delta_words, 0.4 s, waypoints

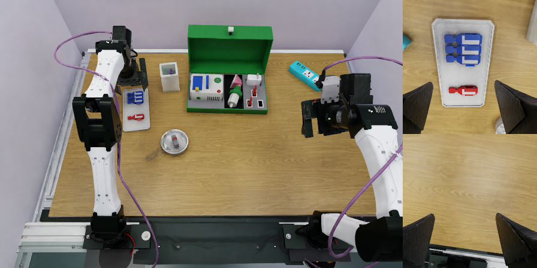R 343 744 446, -11 82 56, 98 0 19, 81. L -253 859 678, -6 94 34, 98 0 17, 82. Camera 947, 0 87 49, 100 0 0

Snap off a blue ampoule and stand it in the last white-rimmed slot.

R open 1 L left 4 down 64 away 23 cw 2 open 1
